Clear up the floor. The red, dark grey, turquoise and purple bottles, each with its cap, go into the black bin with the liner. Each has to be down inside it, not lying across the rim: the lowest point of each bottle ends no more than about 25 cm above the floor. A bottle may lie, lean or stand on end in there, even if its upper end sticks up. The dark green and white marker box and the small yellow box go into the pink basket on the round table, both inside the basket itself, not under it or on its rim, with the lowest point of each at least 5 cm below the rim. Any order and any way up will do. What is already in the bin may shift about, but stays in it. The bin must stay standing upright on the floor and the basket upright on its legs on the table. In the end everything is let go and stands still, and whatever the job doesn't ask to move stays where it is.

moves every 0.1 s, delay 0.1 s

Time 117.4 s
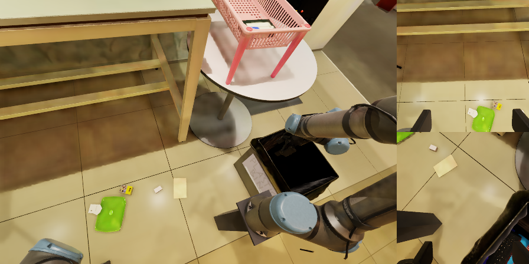C560 R630703344463592492541524588087 L369585278483588545594501534088

R421543523500494497500
R414542514501493497500
R411540504501493498500
R411536494501494499500
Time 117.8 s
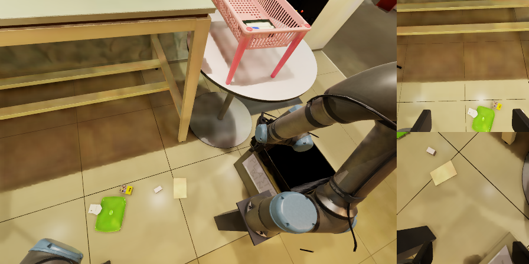C560 R601717352467594490535522591087 L369585278483588545594501534088

R416532485501494500500
R424527477501494500500
R435522473500495501500
R449516474500496501500
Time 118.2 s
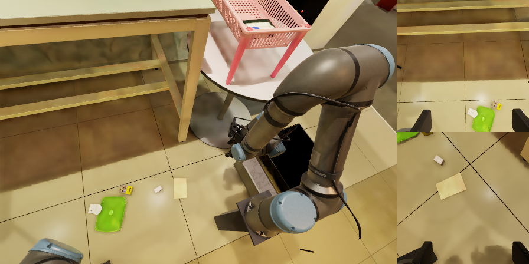C560 R572728346468594489528520594087 L369585278483588545594501534088

R463511478500497501500
R478506485
R490503493
R498501498
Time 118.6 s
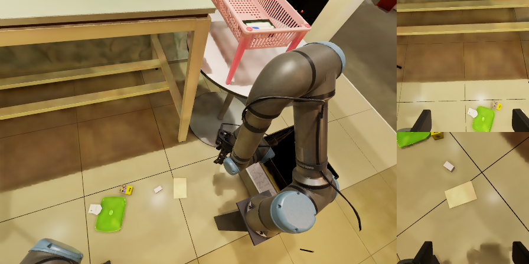C560 R559732339467594488524520595087 L369585278483588545594501534088

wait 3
R498502502
R489508508
R475517517500499499500
R460527524500498498500
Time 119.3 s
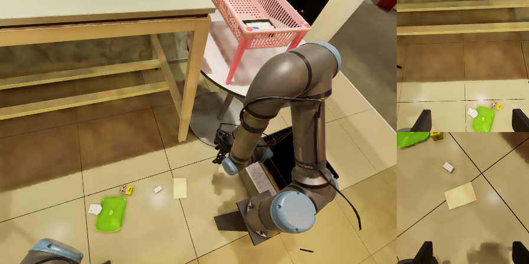C560 R556734341467594488524520595087 L369585278483588545594501534088

R446536528501498497500
R432545530501498497500
R419552528502498498500
R409558523502498498500
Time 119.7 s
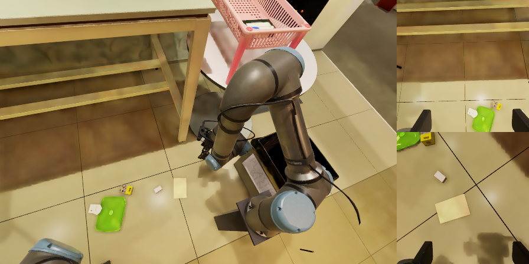C560 R536747351470595489523518596087 L369585278483588545594501534088

R401564514502498498500
R394569504502498498500
R391571492502498498500
R391573479502498499500
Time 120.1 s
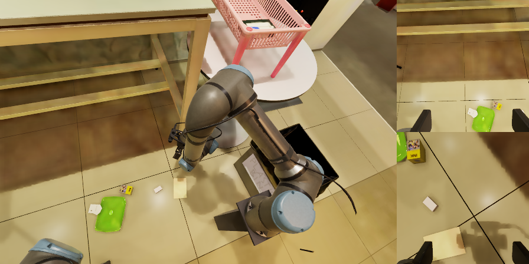C560 R500770355473596491520515597087 L369585278483588545594501534088

R394573467502498499500
R401572457
R411568449502499500500
R420564443
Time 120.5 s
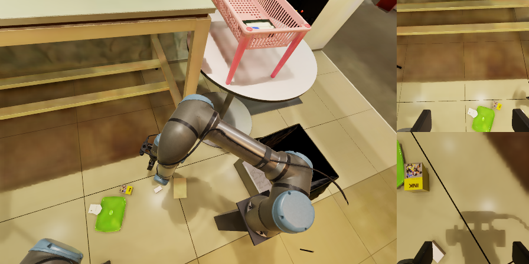C560 R462795343473596493518513597087 L369585278483588545594501534088

R431558440502498501500
R443551442
R455544447501499501500
R467536454
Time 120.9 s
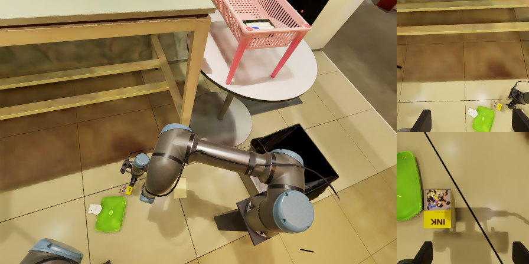C560 R438816322472596494516511598087 L369585278483588545594501534088

R477526465501499501500
R487516478
R495507491
R499502498
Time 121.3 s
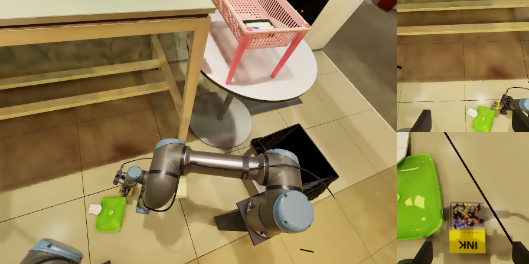C560 R430824311471596495515510598087 L369585278483588545594501534088

hold
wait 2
R499507499
R497512499
R495517499
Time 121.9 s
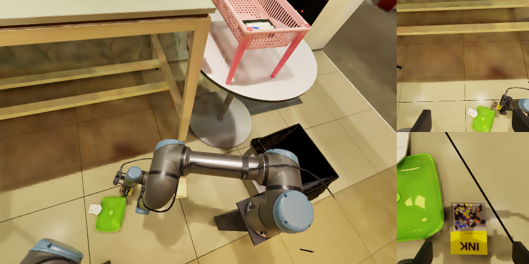C560 R429826310471596495516510598087 L369585278483588545594501534088

R495516499500499500500
R496515498
R496514498500498500500
R497512498
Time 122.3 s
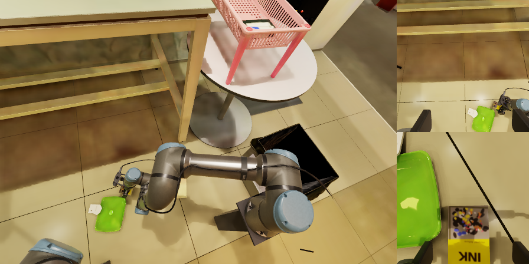C560 R428831310471596494515510598087 L369585278483588545594501534088

R497511499
R498509499
R497509498
R498509498
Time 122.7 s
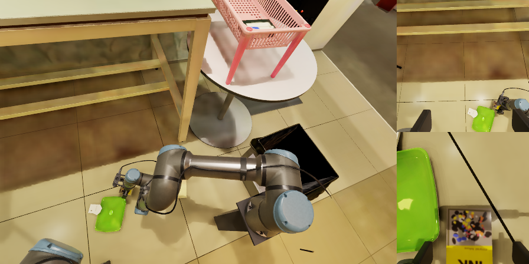C560 R426835310471596494514510599087 L369585278483588545594501534088

R498508499
R499507499
R498506499
R499506499
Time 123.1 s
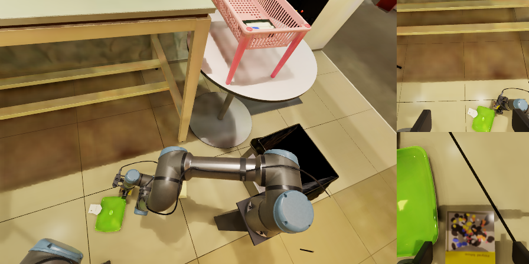C560 R426837310471596494514510599087 L369585278483588545594501534088

R499505499
R499505499
R499504499
R499504500
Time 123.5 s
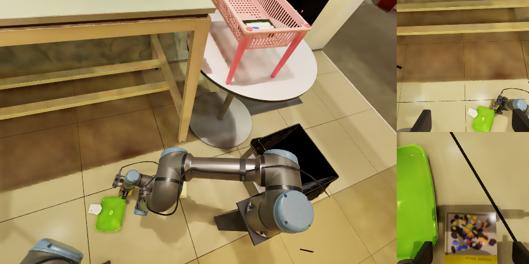C560 R425839309471596494514510599087 L369585278483588545594501534088

R500504499
R499504499
R499503499
R499503500
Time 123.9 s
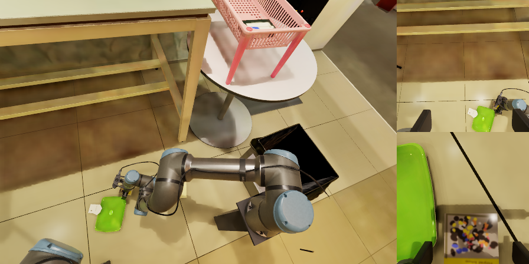C560 R425840309471596494514510599087 L369585278483588545594501534088

R500503500
R500503500
R500502499
R500501499500499500460
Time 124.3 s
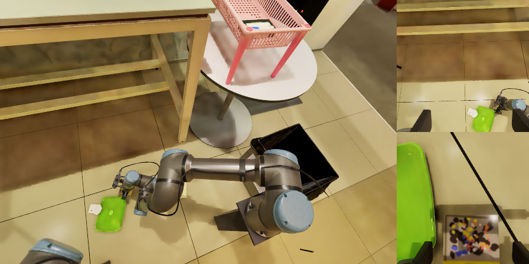C560 R425841309471596494514510599087 L369585278483588545594501534088

R500500500500499500460
R500498500500499500460
R500498500499500500460
R500497500500500500467
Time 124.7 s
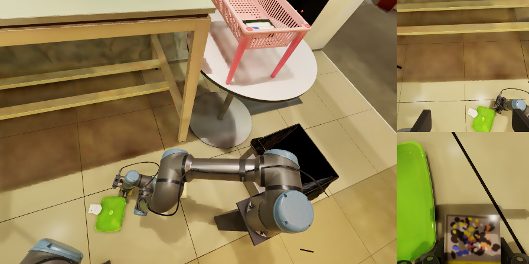C560 R425841309471596494513510599057 L369585278483588545594501534088

R498497500500500500468
R498497500500500500468
R497497500
R497497500
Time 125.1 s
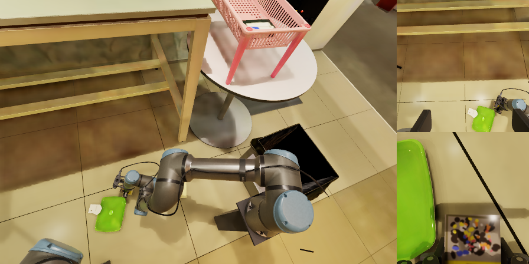C560 R425841309472596494513510599057 L369585278483588545594501534088

R497498501
R498499500
hold
hold
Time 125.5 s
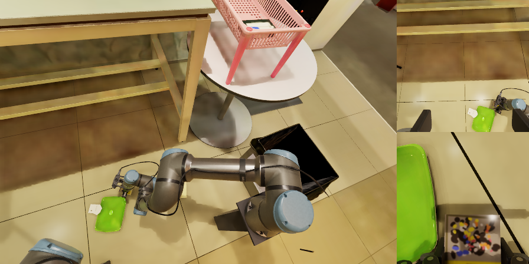C560 R424841309471596493513511599057 L369585278483588545594501534088

R501494500
R501489500
R503473502
R503462503
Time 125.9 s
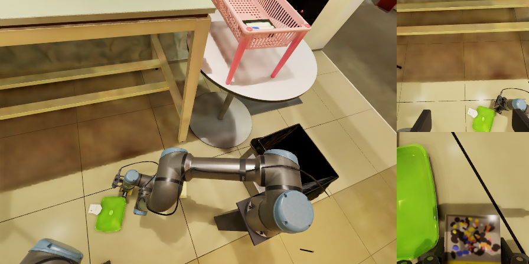C560 R425838309472596493513511599057 L369585278483588545594501534088

R508446507
R511440508
R517436512501500501490
R518437513
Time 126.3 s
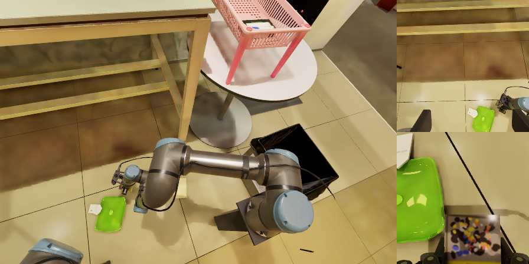C560 R429820311472596494513511599057 L369585278483588545594501534088

R521438515
R522439516501500500490
R524440516
R524441517
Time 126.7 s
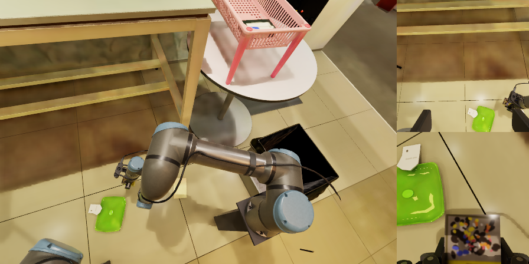C560 R437798317472596495513509599057 L369585278483588545594501534088

R525441518502500500490
R525441517
R525441518
R525441518
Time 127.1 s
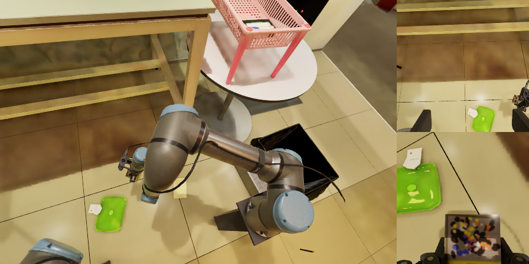C560 R446777323472596496513508599057 L369585278483588545594501534088

R526441518501500501490
R526442518
R526442518
R526441518501501500490
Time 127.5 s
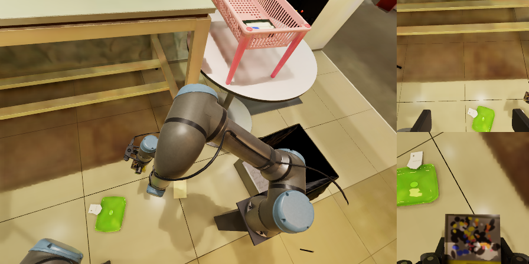C560 R455756329471596497513507599057 L369585278483588545594501534088

R527441517
R526442518502500500490
R526442518
R526441518
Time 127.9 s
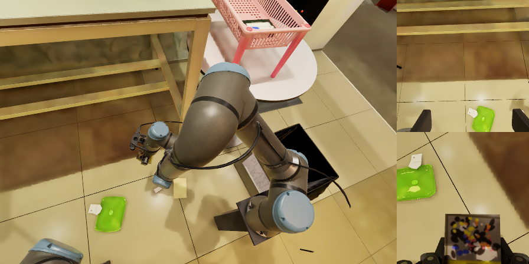C560 R465735336471596499514505599057 L369585278483588545594501534088

R527442518501500500490
R526442518
R527442517502500500490
R527442517
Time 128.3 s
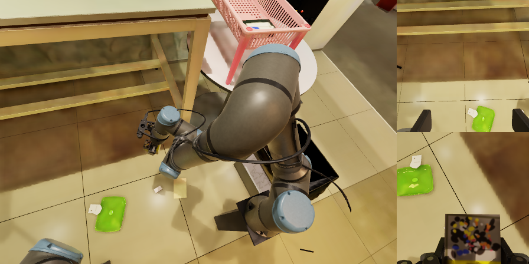C560 R474714342471596500514504599057 L369585278483588545594501534088

R527442517
R527442518501501501490
R527442518
R527442517502500500490
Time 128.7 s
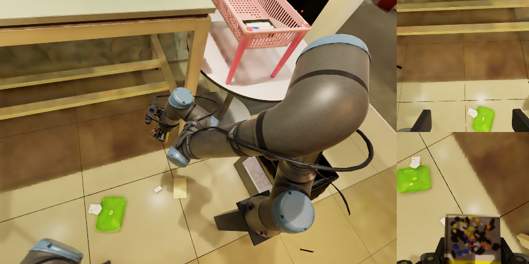C560 R484693348471596502514502599057 L369585278483588545594501534088

R527442518
R526441518
R527442519501501501490
R526442518
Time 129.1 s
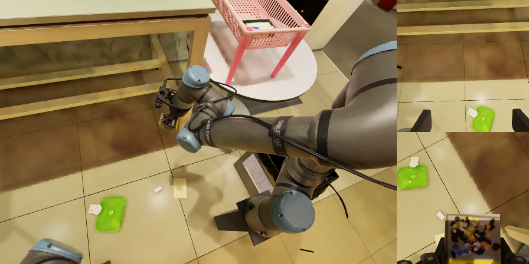C560 R494672355471596503514501599057 L369585278483588545594501534088

R527442518502500501490
R526441519
R527442519
R527442520
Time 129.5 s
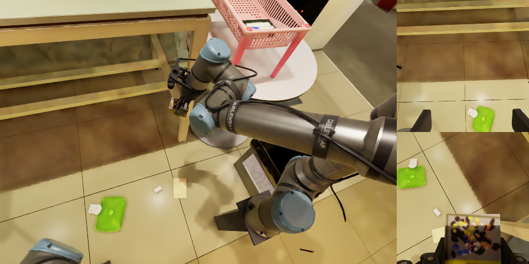C560 R504652361471595505514499599057 L369585278483588545594501534088

R527443520501500500490
R527443521
R527443521502500500490
R527443522
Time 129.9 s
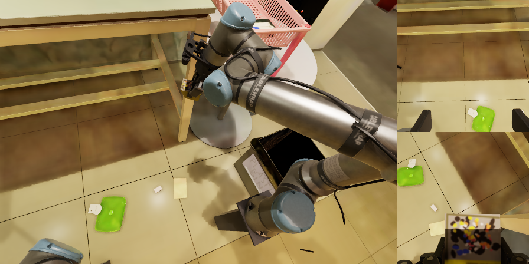C560 R514631369471595506514498599057 L369585278483588545594501534088

R527444522
R527444523
R527444524501500500490
R527444524
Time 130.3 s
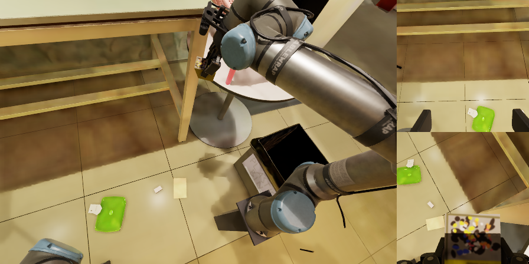C560 R524611377471595507514497599057 L369585278483588545594501534088

R527446526
R527447526501500500490
R527448527
R527448528
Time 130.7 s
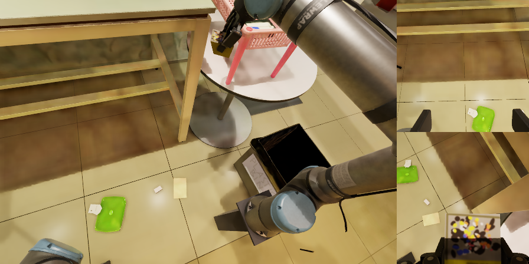C560 R533591386471595508514496599057 L369585278483588545594501534088

R527448529
R527448530501500500490
R527450531
R527450532
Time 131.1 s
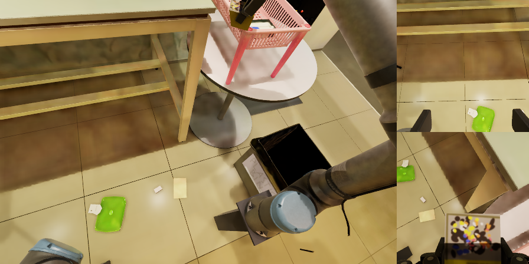C560 R543571396471595510514495599057 L369585278483588545594501534088

R527451533
R527452533
R523460529
R518468524501500500490
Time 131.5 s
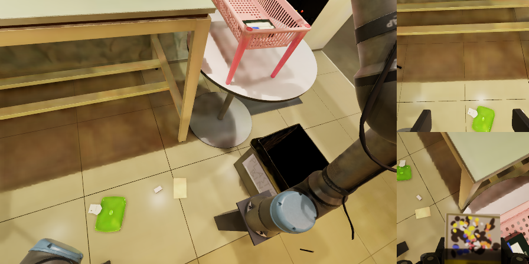C560 R553553408471595510514494599057 L369585278483588545594501534088

R509485513
R504495506
R500503501
hold
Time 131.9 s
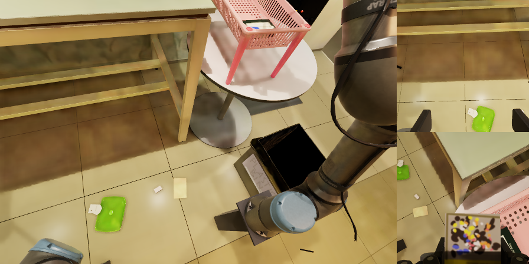C560 R557548412471595510514494599057 L369585278483588545594501534088

R502495504
R504492507
R504494506
R502499503
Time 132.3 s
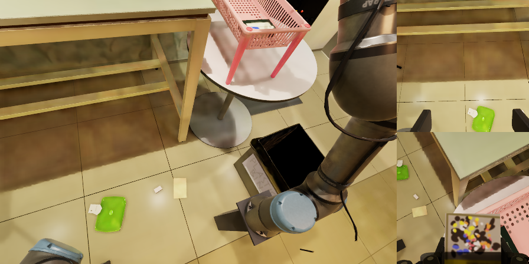C560 R557545413471595511514493599057 L369585278483588545594501534088

hold
hold
hold
hold
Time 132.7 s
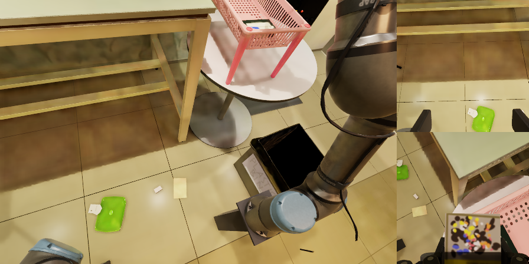C560 R558545414471595511514493599057 L369585278483588545594501534088

R499512514499502500490
R499542547498507500490
R502583588497514500490
R509619612496519499490
R509586576497513499490
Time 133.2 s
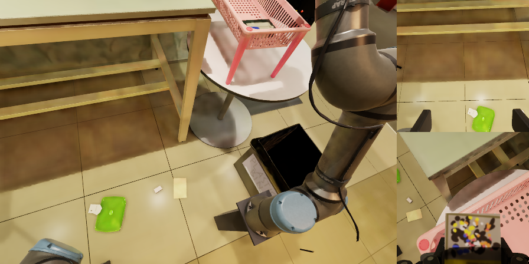C560 R558564433472595511525496597057 L369585278483588545594501534088

R514591569496513499490
R516587560497512500490
R518592560497513500490
R509546527499506500490
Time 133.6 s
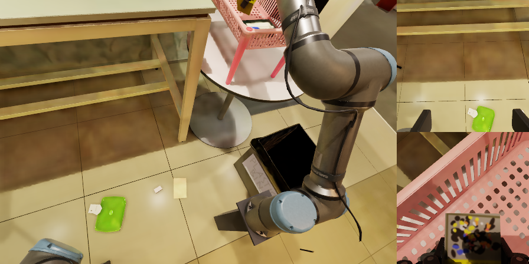C560 R563598460475596512541500591057 L369585278483588545594501534088

R503513507
hold
hold
hold
R500500500500500500516
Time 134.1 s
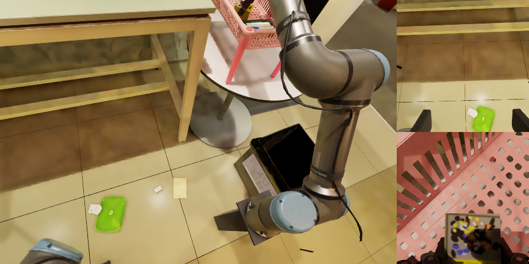C560 R564605464475596512544500590057 L369585278483588545594501534088

R500499500500500500516
R500498500500500500516
R500498500500500500511
R501493499
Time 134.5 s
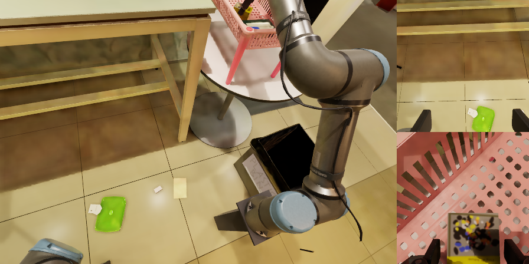C560 R564605464475596512544500590073 L369585278483588545594501534088

R501489498
R503475494
R505467491
R508457481501500498500
